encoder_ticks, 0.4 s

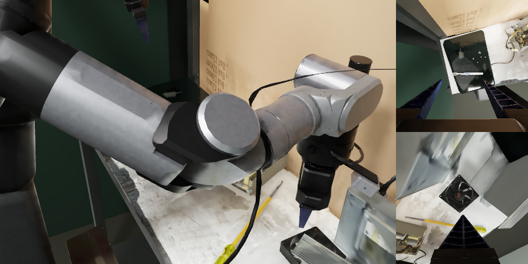R joints -58 -41 31 -60 -55 96 -30, 441 -291 93, -3 -6 -100, -66 -75 6, 0. L joints -62 100 -56 -114 93 67 63, 372 352 244, 26 -4 -97, -16 -99 0, 102. Camera 9 -743 716, 35 74 -57, 90 -43 0
1387,1585,2395,1361,1420,3145,1707,0,1344,3187,1408,752,3106,2808,2765,102

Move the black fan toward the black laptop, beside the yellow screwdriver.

1435,1565,2361,1292,1422,3135,2266,0,1344,3187,1408,752,3106,2808,2765,103
